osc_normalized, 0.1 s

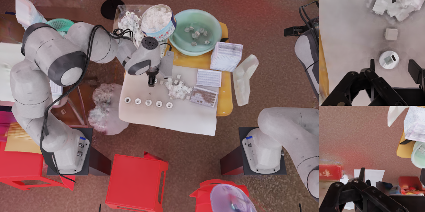R 352 -524 396, 48 2 -88, -3 100 1, 87. L 337 64 30, 1 0 -100, -99 12 -1, 58. Camera -265 11 1217, 36 2 -93, 0 -100 -2

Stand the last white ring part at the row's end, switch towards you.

[0.000, 0.000, 0.000, 0.000, 0.000, 0.000, -0.99, 0.000, 0.000, -0.014, 0.000, 0.000, 0.000, -0.32]
